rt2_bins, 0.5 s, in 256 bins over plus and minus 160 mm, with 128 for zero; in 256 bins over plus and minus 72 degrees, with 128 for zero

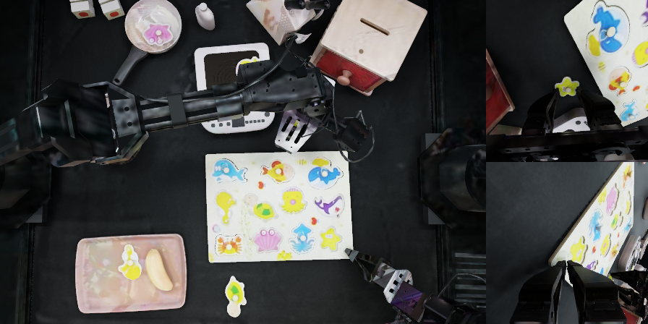R -152 -228 24, 39 63 -67, 36 57 74, 0. L 110 -126 18, -7 -12 -99, -87 49 1, 33. Camera -12 3 677, 7 -2 -100, 1 -100 2

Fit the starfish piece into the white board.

0 128 128 129 128 128 128 255 134 132 145 103 148 88 98
